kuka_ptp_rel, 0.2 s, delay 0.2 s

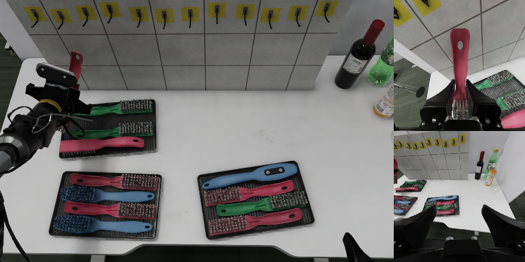R joints 7 1 -29 4 64 0, 102 -283 259, 86 16 -48, 13 -99 -10, 99. L joints 7 96 -51 19 -10 7, 460 345 175, 84 4 -54, -18 -92 -35, 22. Camera -6 -2 853, 46 4 -89, 3 -100 -3

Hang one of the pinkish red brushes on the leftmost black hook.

L: PTP_REL {A1 3.71, A2 -0.49, A3 1.20, A4 3.68, A5 -6.96, A6 -8.02}
L: GRIP(0.0)
